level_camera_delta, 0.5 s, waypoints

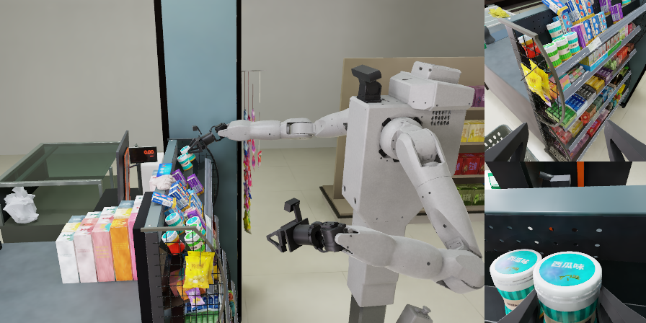R -286 728 2171, -85 46 -25, -23 11 97, 46. L 105 646 1136, -66 34 67, 71 -1 71, 65. Base. Camera 846, 0 34 94, 100 0 0

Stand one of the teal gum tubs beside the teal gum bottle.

R486523501495494504494 L500500500500500500501 B500500500
